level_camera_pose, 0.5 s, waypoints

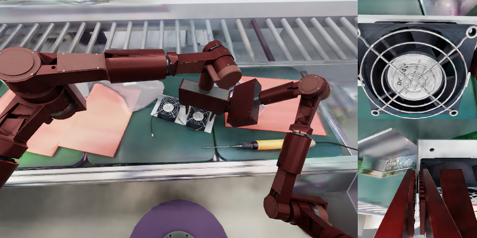R 157 532 328, -61 76 21, -33 0 -95, 2. L 84 544 318, 0 100 0, 95 0 -32, 92. Base. Head 0 62. Camera 584, 0 88 48, 100 0 0
R539633332439576521467500405002 L521636329500600500595500468092 B500500500 E500500

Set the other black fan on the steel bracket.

R539633332439576521467500405000 L521624329500600500595500468092 E500499
